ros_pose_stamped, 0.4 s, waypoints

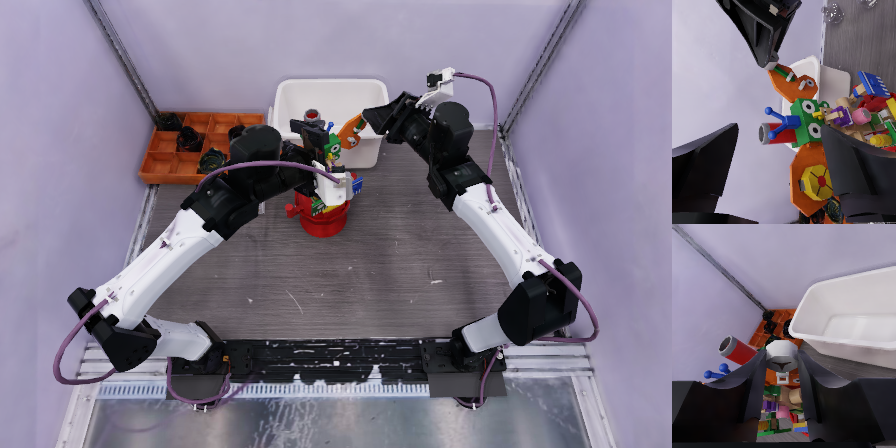R 428 -83 389, 85 53 1, 43 -69 -58, 31. L 322 26 404, 63 -74 -25, -44 -6 -90, 85. Camera -171 7 968, 49 -1 -87, -1 -100 0
right_pose: {position: {x: 0.4285, y: -0.0827, z: 0.3885}, orientation: {x: -0.704, y: 0.024, z: -0.589, w: 0.395}}
right_gripper: {position: 0.0314}
left_pose: {position: {x: 0.3216, y: 0.0260, z: 0.4039}, orientation: {x: -0.411, y: 0.677, z: -0.603, w: 0.097}}
left_gripper: {position: 0.0852}

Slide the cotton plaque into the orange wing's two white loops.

right_pose: {position: {x: 0.4252, y: -0.0763, z: 0.3788}, orientation: {x: -0.704, y: 0.023, z: -0.589, w: 0.396}}
right_gripper: {position: 0.0161}
left_pose: {position: {x: 0.3216, y: 0.0259, z: 0.4040}, orientation: {x: -0.411, y: 0.678, z: -0.602, w: 0.097}}
left_gripper: {position: 0.0857}
